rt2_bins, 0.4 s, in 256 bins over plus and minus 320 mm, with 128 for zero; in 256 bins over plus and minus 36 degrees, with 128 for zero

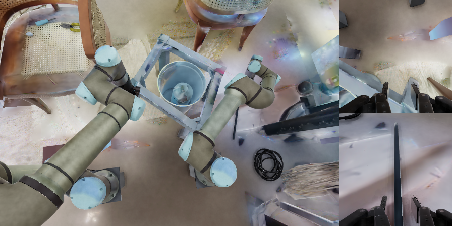R 488 -716 28, -66 26 -71, 36 93 0, 42. L 403 92 491, -9 -9 -99, 25 96 -11, 39. Camera 74 1 1334, 25 -10 -96, -14 -99 7

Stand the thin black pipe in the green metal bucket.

0 127 129 127 128 128 128 134 128 128 128 128 128 128 144
